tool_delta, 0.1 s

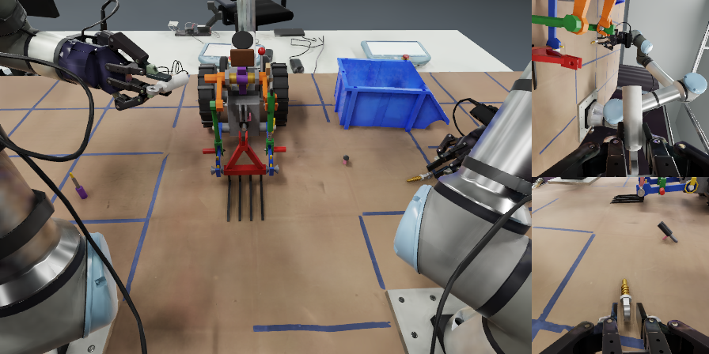R 440 533 575, -80 57 -19, -23 0 97, 24. L -176 263 499, 97 16 -17, 19 -97 13, 21. Camera 562, 1 70 71, 100 -1 0

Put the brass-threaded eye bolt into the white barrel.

R501500514500500500499 L500500500500500500479
